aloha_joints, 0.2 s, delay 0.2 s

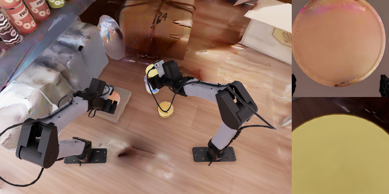R joints 35 97 57 4 0 -1, 390 -37 135, 66 46 -59, 57 -82 1, 86. L joints -18 69 37 -33 0 0, 252 225 70, 39 -13 -91, -32 -95 0, 93. Camera -199 17 900, 52 0 -86, -1 -100 -1
[-0.320, 1.213, 0.641, -0.573, 0.002, -0.001, 0.99, 0.613, 1.695, 1.000, 0.066, 0.000, -0.011, 0.91]

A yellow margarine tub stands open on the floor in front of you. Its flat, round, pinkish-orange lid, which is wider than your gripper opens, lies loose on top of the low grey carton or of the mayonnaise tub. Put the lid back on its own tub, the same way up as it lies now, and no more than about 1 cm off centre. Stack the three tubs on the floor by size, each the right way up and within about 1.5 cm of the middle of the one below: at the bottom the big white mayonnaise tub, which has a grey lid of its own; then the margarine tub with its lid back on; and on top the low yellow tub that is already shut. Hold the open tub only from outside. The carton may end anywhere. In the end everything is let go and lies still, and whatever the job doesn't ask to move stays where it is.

[-0.321, 1.276, 0.664, -0.516, -0.002, 0.000, 1.00, 0.610, 1.732, 0.951, 0.097, -0.003, 0.002, 0.86]
